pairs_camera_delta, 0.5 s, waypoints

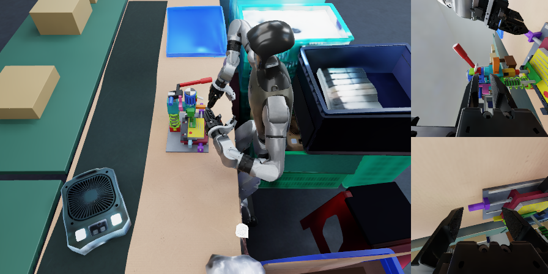R 18 -157 1247, -43 67 61, -7 65 -76, 69. L 6 -100 1060, -36 -79 49, -21 58 79, 18. Camera 948, 0 -61 -79

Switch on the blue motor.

R: position x=+1 y=+1 z=+0 rotation rx=+0.0 ry=+0.0 rz=-0.1 grip=+1 | L: position x=-8 y=-17 z=-5 rotation rx=-1.5 ry=-10.1 rz=+10.6 grip=+1
